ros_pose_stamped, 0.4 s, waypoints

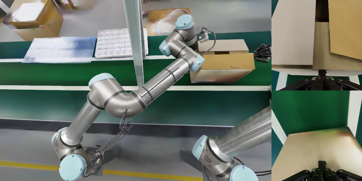R 649 -612 180, 10 59 -80, -98 17 0, 1. L 665 -289 180, 0 -46 -89, -100 -1 0, 0. Camera 148 18 869, 37 11 -92, 4 -99 -10
right_pose: {position: {x: 0.6489, y: -0.6118, z: 0.1800}, orientation: {x: -0.610, y: 0.727, z: 0.203, w: 0.240}}
right_gripper: {position: 0.0006}
left_pose: {position: {x: 0.6652, y: -0.2887, z: 0.1800}, orientation: {x: 0.690, y: -0.683, z: 0.168, w: 0.169}}
left_gripper: {position: 0.0003}

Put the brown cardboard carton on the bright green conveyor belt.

right_pose: {position: {x: 0.6547, y: -0.6078, z: 0.1787}, orientation: {x: -0.609, y: 0.726, z: 0.206, w: 0.243}}
right_gripper: {position: 0.0003}
left_pose: {position: {x: 0.6680, y: -0.2914, z: 0.1783}, orientation: {x: 0.688, y: -0.685, z: 0.169, w: 0.171}}
left_gripper: {position: 0.0000}
